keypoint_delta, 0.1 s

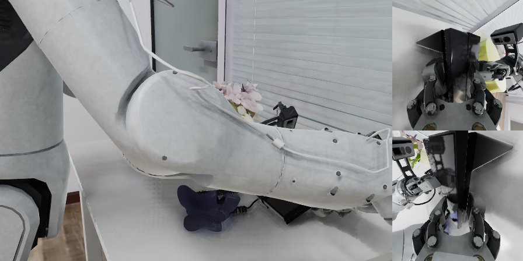R 234 328 666, -10 48 87, 53 77 -36, 44. L 237 314 735, 85 33 -41, -7 -70 -71, 50. Camera 379, 0 29 96, 100 0 0

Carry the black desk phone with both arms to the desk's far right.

R499500500508511495493490505 L499495500501509507499495492
